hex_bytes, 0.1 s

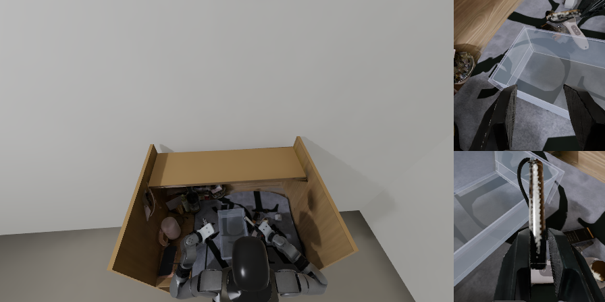R 146 1003 366, -60 46 65, 68 -12 72, 13. L -70 925 332, 66 51 55, 52 22 -83, 41. Camera 1111, -1 72 69, 100 2 0

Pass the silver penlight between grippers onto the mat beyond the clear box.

86E7DC8498C380A764FFF8637F087876E7A388D835
